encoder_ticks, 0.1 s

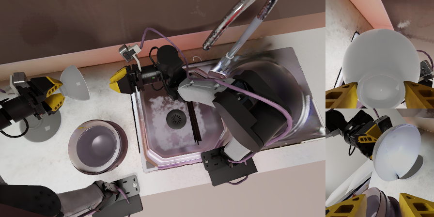R joints 26 107 51 59 -62 45, 329 90 216, 5 100 2, 74 -2 -67, 34. L joints 28 99 82 -70 62 -8, 349 250 224, 44 -77 -47, 30 -37 88, 47. Camera 98 3 699, 22 -7 -97, -29 -96 0
2341,3266,2625,2717,1346,2555,34,2366,3170,2977,1249,2755,1958,47

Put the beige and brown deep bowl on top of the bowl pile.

2333,3283,2629,2839,1304,2589,35,2350,3188,2957,1257,2840,1952,2
